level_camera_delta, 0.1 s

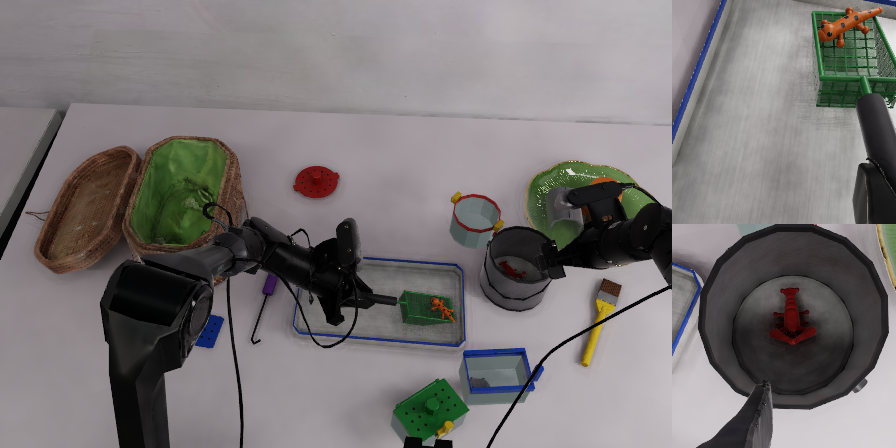R 362 814 582, -16 87 46, 96 2 29, 98. L 46 886 551, 73 68 3, 8 -4 -100, 14. Camera 957, 0 78 62, 100 0 0

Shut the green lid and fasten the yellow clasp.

R503497502502501498501 L497486487504501497486
